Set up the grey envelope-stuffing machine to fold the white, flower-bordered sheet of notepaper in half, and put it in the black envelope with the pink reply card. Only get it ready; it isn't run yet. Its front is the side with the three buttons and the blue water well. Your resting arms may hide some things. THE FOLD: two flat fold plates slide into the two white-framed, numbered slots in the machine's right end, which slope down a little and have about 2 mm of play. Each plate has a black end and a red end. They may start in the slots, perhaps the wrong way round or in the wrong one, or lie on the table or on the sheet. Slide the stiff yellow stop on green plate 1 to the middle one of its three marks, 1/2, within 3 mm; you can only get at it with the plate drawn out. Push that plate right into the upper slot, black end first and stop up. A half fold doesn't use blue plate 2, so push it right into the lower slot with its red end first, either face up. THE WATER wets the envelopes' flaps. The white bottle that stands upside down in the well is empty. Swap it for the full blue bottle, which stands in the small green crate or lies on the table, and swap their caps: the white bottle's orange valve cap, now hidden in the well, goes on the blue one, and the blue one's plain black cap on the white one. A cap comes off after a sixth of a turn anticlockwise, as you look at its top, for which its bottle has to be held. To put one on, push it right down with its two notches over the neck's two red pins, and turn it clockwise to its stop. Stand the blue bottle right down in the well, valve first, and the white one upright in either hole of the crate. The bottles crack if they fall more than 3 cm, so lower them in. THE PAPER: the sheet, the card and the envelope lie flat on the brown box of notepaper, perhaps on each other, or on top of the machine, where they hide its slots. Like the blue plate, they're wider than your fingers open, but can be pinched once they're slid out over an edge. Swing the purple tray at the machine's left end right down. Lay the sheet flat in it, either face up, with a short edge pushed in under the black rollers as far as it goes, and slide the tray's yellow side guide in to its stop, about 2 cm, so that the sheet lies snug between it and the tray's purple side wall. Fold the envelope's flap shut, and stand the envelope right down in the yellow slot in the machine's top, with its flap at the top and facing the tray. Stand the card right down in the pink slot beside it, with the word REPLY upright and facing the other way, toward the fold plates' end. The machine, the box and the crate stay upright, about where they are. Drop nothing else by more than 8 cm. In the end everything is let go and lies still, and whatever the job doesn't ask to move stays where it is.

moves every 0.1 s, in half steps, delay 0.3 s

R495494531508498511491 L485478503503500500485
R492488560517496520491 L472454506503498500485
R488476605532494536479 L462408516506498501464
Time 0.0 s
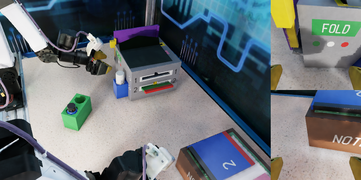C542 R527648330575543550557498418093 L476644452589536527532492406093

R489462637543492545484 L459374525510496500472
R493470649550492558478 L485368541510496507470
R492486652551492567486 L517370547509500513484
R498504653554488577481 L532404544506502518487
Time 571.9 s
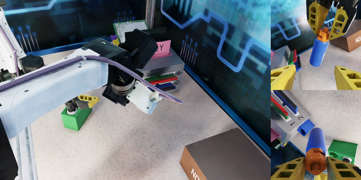C542 R496614372503577564461559430026 L477615380600498496497523403053

R515446524558442390490 L486516491410550529500
R505442514555446385490 L486522488410552536500
R496438505553450382490 L485524486411552541500
R488436494550454379490 L485522483411552545500
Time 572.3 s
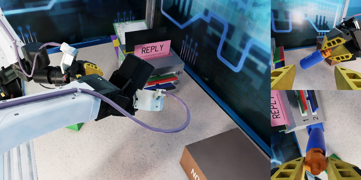C542 R499616373511558581507580441026 L477609384598494482481477405053

R479434485551456376490 L486518481411554548500
R468434476547462374490 L489514481413552551500
R458432469544464371490 L492506479412552552500
R451432467542470375490 L499494476414552555500
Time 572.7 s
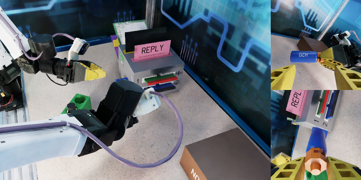C542 R497617368516537592555574461026 L478609386594496465471436429053

R450432465539474380490 L505492474415552557500
R464436482531480410490 L511502475425548560500
R479440495524486438490 L511516475432546562500
R491446504518490460490 L501522477454536549500
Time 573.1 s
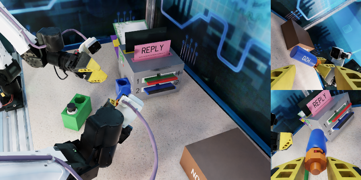C542 R490616361516515598589541479026 L480605386586495449476408469053

R494464505513492473490 L495524479470524534500
R494474505510494483490 L489524481487516522500
R495480504508494487490 L492524486493510518500
R495486504506496491490 L495522489497508512500
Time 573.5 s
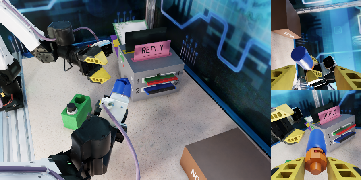C542 R488611360514505599596523486027 L482604385578496438493400497053

R498494504502498496490 L496522491498508511500
L497522492500506510500
R501506502 L499518496502504509500
R501506502 L499510498
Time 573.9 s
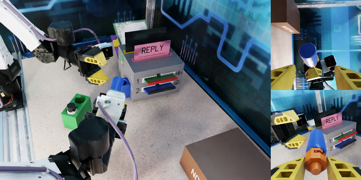C542 R487607360512500599598517488027 L481605384576497435496400501053

R501506502 L500504500
R501506502
R503506500 L501496502
R503504500 L501494502
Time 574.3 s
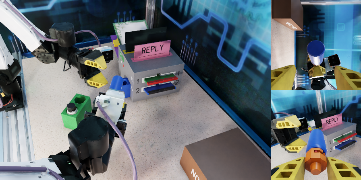C542 R487607360512500599598517488027 L481608383575500434501400501053

L501494502
L501494502
L501494502
hold
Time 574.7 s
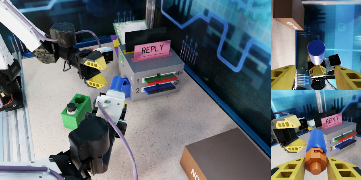C542 R487608360512500599598517488027 L481608383575501434501400501053

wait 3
L516498488499498498500
L531498478498498501500
L545500467497498502500
L549506462496496505500
L547510466496496505500
L543512471498494507500
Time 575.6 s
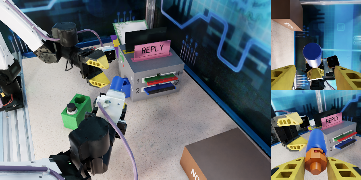C542 R487608360512501599598517488027 L485606381574499433500400501053

L530512483498492507500
L518510491498492507500
L508512497496494505500
L507512500496494505500
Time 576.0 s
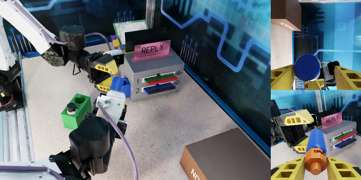C542 R487608360512501599598518488027 L491606375574500432500400501053

L507510500496496505500
L506510498496496505500
L506508498496496505500
L503504498
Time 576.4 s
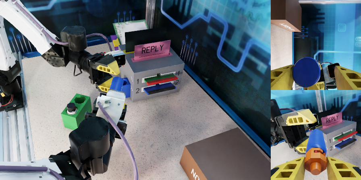C542 R487608360512501599598518488027 L491606375574500433501400501053

hold
hold
hold
hold
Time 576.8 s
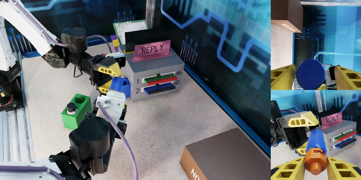C542 R487608360512501599598518488027 L492608375576501435503400502053

L499500498502502499460
L499500498502502499460
L499500498502502499465
L499500498502502499467
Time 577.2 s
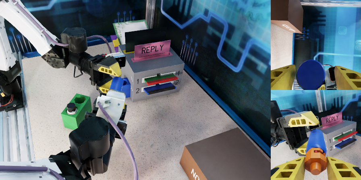C542 R487608360512501599598518488027 L492608375576501435503400503035

L499500498502502499467
L499500498502502499467
hold
hold
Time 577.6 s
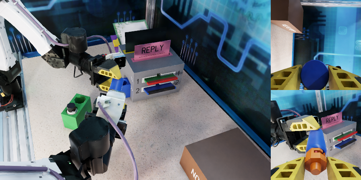C542 R487608360512501599598518488027 L492608375576501435503400502034

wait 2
R500498500502500499520
R500498500502500499520
R500498500502500499518
hold
L498494501
L498494501
L497494500
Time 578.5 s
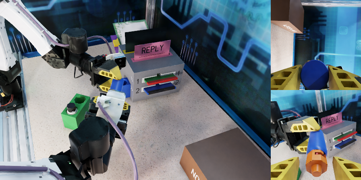C542 R487608360512501599598517488045 L492608375576502435503400502034

L499494498
R498506477 L499494498
R496506454 L498494501
R489508431 L512500523518488494490
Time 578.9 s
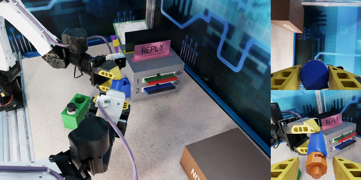C542 R487607360512500599598517488045 L492608375576502435504400502034

R473512423497494502500 L525506544538478492490
R501512454485508511500 L532512568563466488490
R536510488474526519500 L539510593581458485490
R575504494451556524500 L530508609594456486490
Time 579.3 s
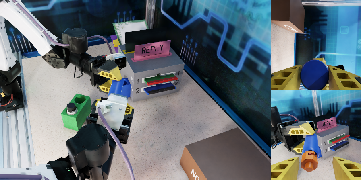C542 R490604351517496599598513484045 L493610375576505435503400496034

R606490482434584521500 L522510615601458488490
R592498450422590515500 L507518618605464498490
R569528422415588515500 L496524620608468505490
R539566422427564519500 L483522622610474511490
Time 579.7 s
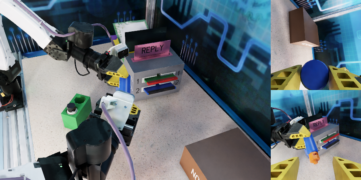C542 R499596352534508594593515465045 L499612387586521454500409458034

R514576435446540517500 L471516620611478516490
R503568453465522513500 L460512621611484523490
R496546471477510509500 L450506621612488527490
R491526482485504503500 L453514609596492526490
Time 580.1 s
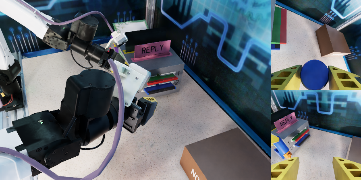C542 R508594345562533571575504434045 L499615402589541479508441420034

R491518487488502501500 L462524597582494524490
R491510492493500500500 L480534571556494519490
R492504496 L495538551535494511490
R493500498 L503542535521494505490
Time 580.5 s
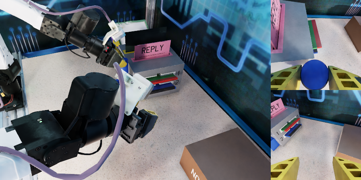C542 R509599342563542565571501430045 L494618416584554502513484402034

R496500501 L507552527512492503490
L505544524508492501490
R498504501 L501532522507492500490
L500518520506492498490
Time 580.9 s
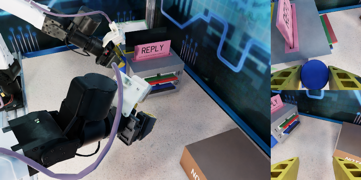C542 R508599341564542565571500430045 L494621420582557508512496401034

R500504500 L500514520506492498490
L499516518504492499490
L499516518504490499490
L497516517504492499490
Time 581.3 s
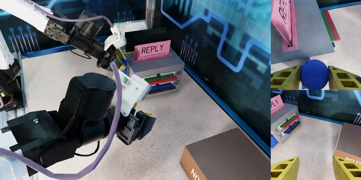C542 R508599342563542565572500430045 L494623420581558508512497401034

L499512513503494500490
L500506507
hold
hold
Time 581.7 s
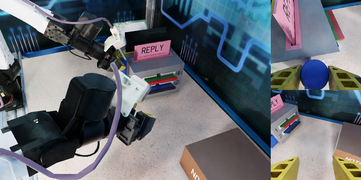C542 R508600342563543565572500430045 L494625422581558512515499401034

hold
hold
hold
L498508501
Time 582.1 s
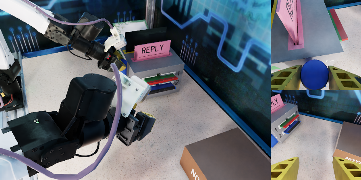C542 R507600342563543565572500430045 L494625423581557513516500401034

L498514504
L497514502
L498510501
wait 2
L502506499
L500512497
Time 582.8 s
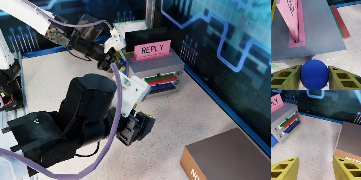C542 R507600342563543565572500430045 L494627424581557513516500401034

L499518498
L499520498
L500518497
L499520498
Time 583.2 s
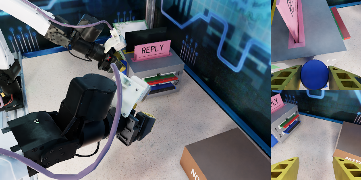C542 R507600342563543565572500430045 L494628424581557513516500401034

L499524498
L499528498
L500534497
L500536497
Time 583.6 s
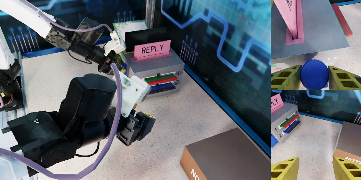C542 R507600342563543565572500430045 L494630424581557513516500401034

L500534497
L499534498
L496536501
L496526501
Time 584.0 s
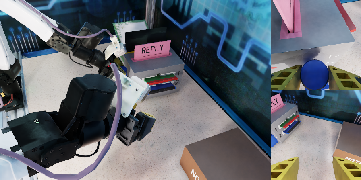C542 R507600342563543565572500430045 L494634423582556513516499401034

L498518501
L498520501
L498524501
L498522501
